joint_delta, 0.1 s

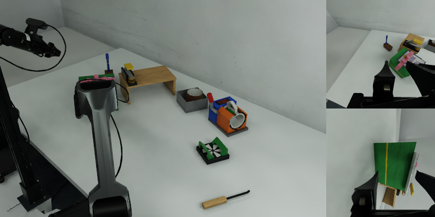R joints 56 126 -76 3 -21 -92, 323 196 84, 51 76 -40, 23 33 92, 98. L joints 12 43 -42 4 37 -4, 248 360 258, 79 22 -57, 25 -97 -3, 49. Camera -274 -748 738, 60 59 -54, 70 -71 -1

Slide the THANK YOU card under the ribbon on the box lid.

R503516502517495491501 L500500500500500500501
